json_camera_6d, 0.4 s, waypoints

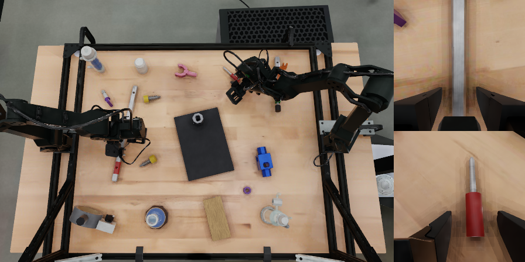R 147 -189 999, -43 -29 86, 71 -70 12, 40. L -252 4 957, 2 4 100, 99 16 -3, 43. Camera 949, -1 -21 -98
{"right": {"position": [0.147, -0.189, 0.999], "rotation": [-0.564, -0.657, -0.500, 0.708, -0.697, 0.118], "gripper": 0.040}, "left": {"position": [-0.252, 0.004, 0.957], "rotation": [0.163, -0.986, 0.034, 0.986, 0.162, -0.030], "gripper": 0.043}}

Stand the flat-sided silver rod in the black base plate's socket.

{"right": {"position": [0.146, -0.190, 1.000], "rotation": [-0.563, -0.657, -0.501, 0.707, -0.697, 0.119], "gripper": 0.040}, "left": {"position": [-0.251, 0.003, 0.959], "rotation": [0.160, -0.987, 0.034, 0.987, 0.159, -0.030], "gripper": 0.042}}
